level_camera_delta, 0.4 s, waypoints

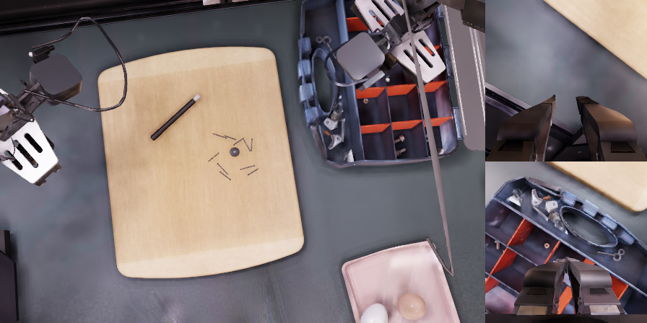R 192 811 269, -23 95 -19, -62 1 79, 0. L -290 765 142, 0 100 0, 68 0 -73, 21. Camera 888, 0 99 16, 100 0 0

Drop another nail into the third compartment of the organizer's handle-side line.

R500498500501499501500 L500501500500500501501
